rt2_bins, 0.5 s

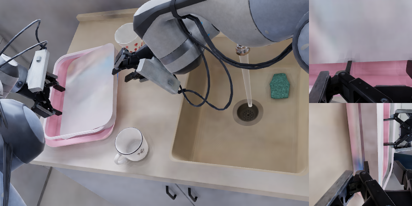R 658 231 98, 19 86 -47, 13 45 88, 46. L 689 472 27, -1 -30 -96, -99 16 -4, 88. Camera 7 -13 856, 55 17 -81, -16 -94 -31

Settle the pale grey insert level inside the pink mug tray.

0 128 128 128 129 127 127 123 128 128 128 128 128 128 1
